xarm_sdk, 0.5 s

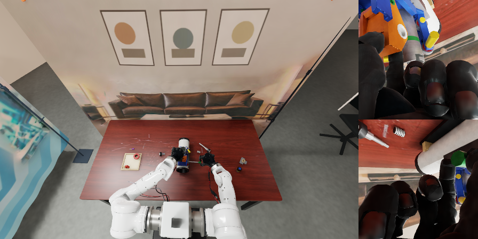R 424 -157 143, -2 64 -77, -100 -3 0, 12, tips -47 -143 167, -21 -159 155, -30 -151 102, -14 -149 95, -2 -130 70. L 433 -16 210, 11 -41 -90, 98 -10 17, 14, tips -18 142 198, -6 155 185, -1 133 118, 2 131 100, 14 126 83. Camera -71 -30 1282, 63 4 -77, 4 -100 -2
right.set_servo_cartesian([423.8, -157.0, 143.5, 179.9, 40.0, -88.1])
right.set_gripper_position(104)
right.move_thumb(-46.9, -142.9, 166.5)
right.move_index(-20.8, -159.2, 155.5)
right.move_middle(-30.2, -150.7, 101.8)
right.move_ring(-13.8, -149.1, 95.1)
right.move_little(-2.5, -130.1, 69.7)
left.set_servo_cartesian([433.4, -16.0, 210.2, 169.5, 23.2, 80.2])
left.set_gripper_position(125)
left.move_thumb(-17.6, 142.3, 197.7)
left.move_index(-6.0, 155.5, 184.8)
left.move_middle(-0.9, 133.1, 117.8)
left.move_ring(2.3, 131.3, 99.7)
left.move_little(14.2, 125.9, 83.2)

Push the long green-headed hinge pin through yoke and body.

right.set_servo_cartesian([423.8, -157.0, 143.5, 180.0, 40.0, -88.1])
right.set_gripper_position(27)
right.move_thumb(-47.4, -143.2, 166.4)
right.move_index(-21.0, -159.6, 155.7)
right.move_little(-2.6, -130.1, 69.5)
left.set_servo_cartesian([432.7, -16.0, 204.4, 169.1, 26.7, 79.9])
left.set_gripper_position(67)
left.move_thumb(-17.1, 142.3, 197.7)
left.move_index(-6.1, 155.7, 185.0)
left.move_ring(2.2, 131.4, 99.6)
left.move_little(14.3, 125.8, 83.4)
